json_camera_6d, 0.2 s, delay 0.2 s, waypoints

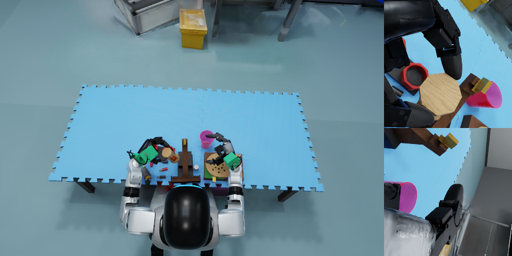R 66 88 1030, -99 -1 11, 2 -100 9, 95, tips -4 29 126, -6 139 120, -42 46 51. L -111 107 1030, 91 26 33, -13 92 -38, 44, tips -7 -62 130, -9 -114 125, -46 -48 60. Camera 1105, 2 -52 -85
{"right": {"position": [0.066, 0.088, 1.030], "rotation": [-0.114, -0.088, -0.990, 0.017, -0.996, 0.087], "gripper": 0.095, "thumb": [-0.004, 0.029, 0.126], "index": [-0.006, 0.139, 0.120], "middle": [-0.042, 0.046, 0.051]}, "left": {"position": [-0.111, 0.107, 1.030], "rotation": [0.401, -0.301, -0.865, -0.126, 0.917, -0.378], "gripper": 0.044, "thumb": [-0.007, -0.062, 0.130], "index": [-0.009, -0.114, 0.125], "middle": [-0.046, -0.048, 0.060]}}

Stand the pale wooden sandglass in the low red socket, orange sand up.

{"right": {"position": [0.065, 0.089, 1.029], "rotation": [-0.111, -0.086, -0.990, 0.015, -0.996, 0.085], "gripper": 0.093, "thumb": [-0.004, 0.029, 0.126], "index": [-0.006, 0.139, 0.120], "middle": [-0.042, 0.046, 0.051]}, "left": {"position": [-0.080, 0.117, 0.989], "rotation": [0.114, -0.164, -0.980, -0.067, 0.983, -0.173], "gripper": 0.000, "thumb": [-0.007, -0.062, 0.130], "index": [-0.009, -0.114, 0.125], "middle": [-0.046, -0.048, 0.060]}}
